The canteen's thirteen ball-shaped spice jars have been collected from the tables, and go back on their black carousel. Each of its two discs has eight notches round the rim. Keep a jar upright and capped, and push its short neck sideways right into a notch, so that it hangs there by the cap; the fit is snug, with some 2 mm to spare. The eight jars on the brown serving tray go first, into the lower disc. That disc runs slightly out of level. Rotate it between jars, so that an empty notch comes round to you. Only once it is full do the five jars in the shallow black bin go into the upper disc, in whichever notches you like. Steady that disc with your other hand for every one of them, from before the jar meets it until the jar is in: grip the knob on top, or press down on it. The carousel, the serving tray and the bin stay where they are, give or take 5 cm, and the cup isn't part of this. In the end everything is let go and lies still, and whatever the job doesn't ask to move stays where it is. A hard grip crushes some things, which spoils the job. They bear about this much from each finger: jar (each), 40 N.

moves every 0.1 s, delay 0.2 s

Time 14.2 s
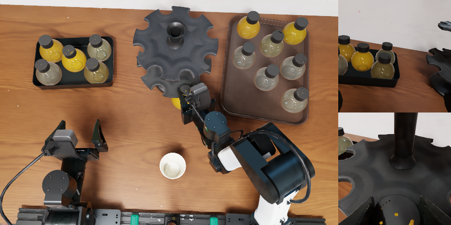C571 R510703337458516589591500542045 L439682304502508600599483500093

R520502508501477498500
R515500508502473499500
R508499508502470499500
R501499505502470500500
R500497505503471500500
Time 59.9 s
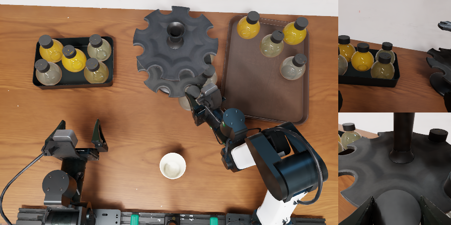C571 R516703335447517583584500554041 L439682304502508600599483500093

R497500504
R498500502
R498500501
R498500501
R498500501
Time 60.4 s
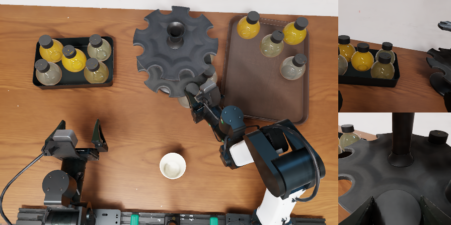C571 R515703337447517583584500554041 L439682304502508600599483500093

hold
hold
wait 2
R505499503501495500519
R511499506502491500519
R518501511502484500511
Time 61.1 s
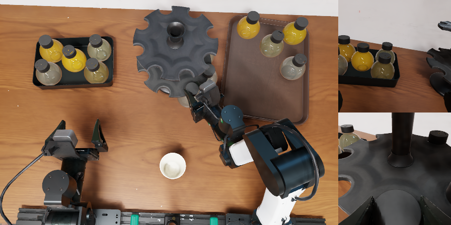C571 R515703337447517583584500554041 L439682304502508600599483500093

R521505512501479499500
R519506512501476498500
R513506508502475498500
R507505505502475498500
R506506504501476498500
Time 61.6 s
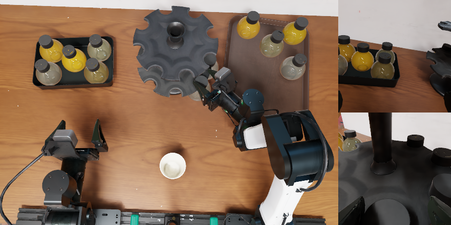C571 R524701346433512573574500567060 L439682304502508600599483500093

R505504504502478498500
R506504504502481499500
R505504503502484499500
R505505502502486499500
R504505501502488499500
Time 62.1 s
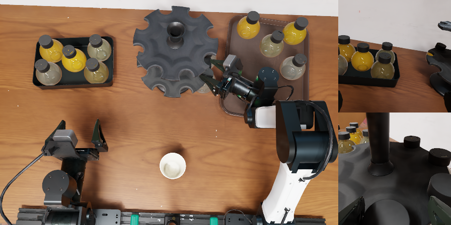C571 R527701353417511555555499584060 L439682304502508600599483500093

R505506501501490499500
R505506500500493500500
R505506499500495500500
R506506495499500500500
R507506491499504500500
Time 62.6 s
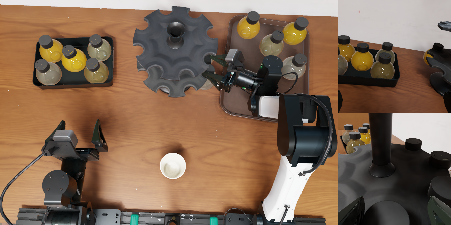C571 R527700355411510544544497590060 L439682304502508600599483500093

R515503488498508499500
R521503486495511499500
R534492489496515498500
R543484491498519498500
R539487492498517498500
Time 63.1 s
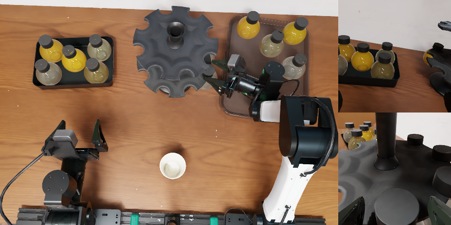C571 R530701352412510547547498588060 L439682304502508600599483500093

R541495495496518498500
R543501497495518498500
R545503498495519498500
R547503500496519498500
R547504500496519498500
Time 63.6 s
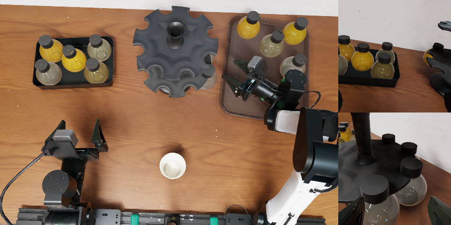C571 R543697350422512562562497578060 L439682304502508600599483500093

R547505500495519499500
R547505499495519499500
R548505499495520499500
R547505499495519499500
R547506499494520500500
